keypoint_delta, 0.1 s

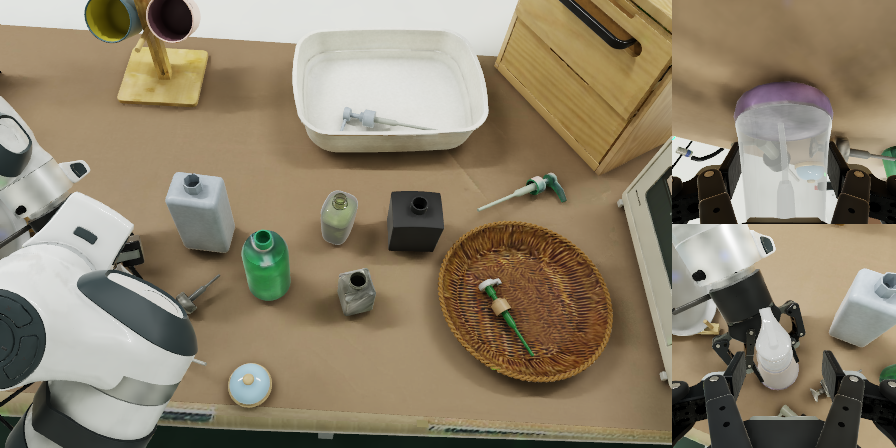R -283 635 335, -19 77 61, 96 2 28, 66. L -304 807 356, 49 72 -49, 71 0 71, 67. Camera 851, 3 86 52, 100 -4 0

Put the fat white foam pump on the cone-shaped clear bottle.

R549477494487506473469507495 L509498529468501464517500521
